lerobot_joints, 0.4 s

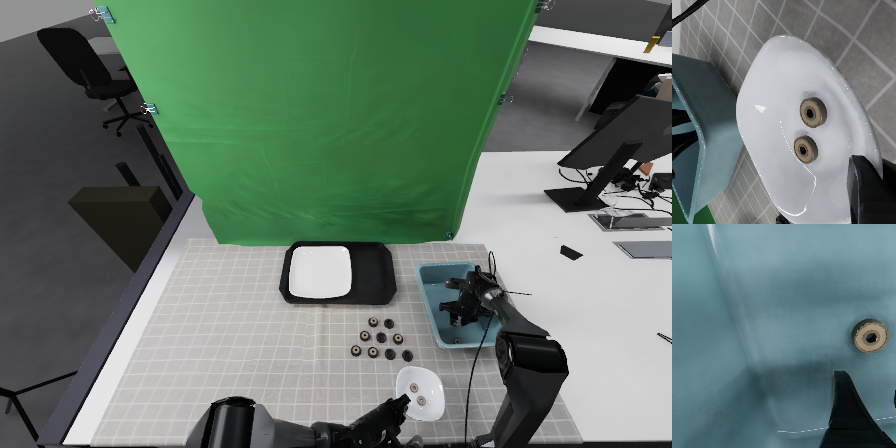R joints -9 109 -74 1 60 1, 351 -348 53, -3 0 -100, -16 -99 1, 29. L joints -88 101 -50 95 22 -26, 106 -123 82, 40 -63 -67, -37 55 -75, 3. Camera -48 33 923, 69 1 -72, 0 -100 -2
{"right_j1.pos": -9.3, "right_j2.pos": 109.2, "right_j3.pos": -74.0, "right_j4.pos": 0.6, "right_j5.pos": 60.5, "right_j6.pos": 0.8, "right_grip.pos": 29, "left_j1.pos": -87.8, "left_j2.pos": 101.4, "left_j3.pos": -50.2, "left_j4.pos": 95.3, "left_j5.pos": 21.6, "left_j6.pos": -25.9, "left_grip.pos": 3}

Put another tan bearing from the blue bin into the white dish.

{"right_j1.pos": -9.9, "right_j2.pos": 109.6, "right_j3.pos": -73.5, "right_j4.pos": 0.9, "right_j5.pos": 58.4, "right_j6.pos": 0.2, "right_grip.pos": 28, "left_j1.pos": -87.8, "left_j2.pos": 101.4, "left_j3.pos": -50.2, "left_j4.pos": 95.3, "left_j5.pos": 21.6, "left_j6.pos": -25.9, "left_grip.pos": 0}
